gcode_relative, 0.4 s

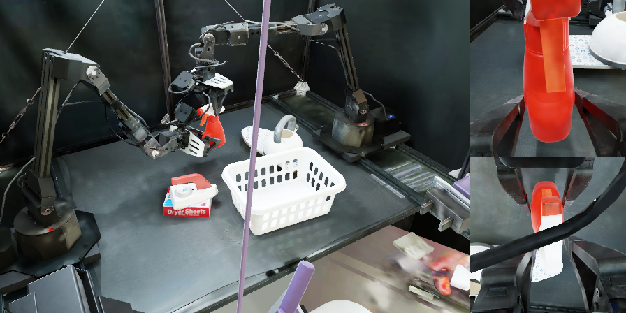R 146 -32 178, 0 -1 -100, 96 28 0, 27. L 143 -24 87, 25 -94 -24, -97 -26 1, 48. Camera -778 414 699, 73 -41 -55, -49 -87 0

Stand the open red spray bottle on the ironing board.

T1 G91 G1 X0.0 Y0.0 Z0.0 A0.0 B0.0 C-0.1 S0.0
T2 G91 G1 X-0.4 Y-0.1 Z0.0 A0.0 B0.1 C-0.1 S0.2
